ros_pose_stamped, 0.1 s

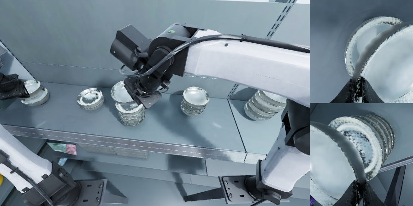R 247 93 207, 33 33 -88, -62 -63 -47, 9. L 366 617 104, 30 15 -94, 85 40 33, 10. Camera -35 44 527, 64 -3 -77, -3 -100 2
right_pose: {position: {x: 0.2469, y: 0.0928, z: 0.2073}, orientation: {x: -0.898, y: 0.368, z: -0.091, w: 0.223}}
right_gripper: {position: 0.0091}
left_pose: {position: {x: 0.3656, y: 0.6168, z: 0.1041}, orientation: {x: 0.527, y: 0.833, z: 0.143, w: 0.089}}
left_gripper: {position: 0.0104}

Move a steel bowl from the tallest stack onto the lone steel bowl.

right_pose: {position: {x: 0.2486, y: 0.0950, z: 0.2008}, orientation: {x: -0.892, y: 0.377, z: -0.097, w: 0.230}}
right_gripper: {position: 0.0000}
left_pose: {position: {x: 0.3701, y: 0.6156, z: 0.0918}, orientation: {x: 0.529, y: 0.831, z: 0.144, w: 0.093}}
left_gripper: {position: 0.0000}
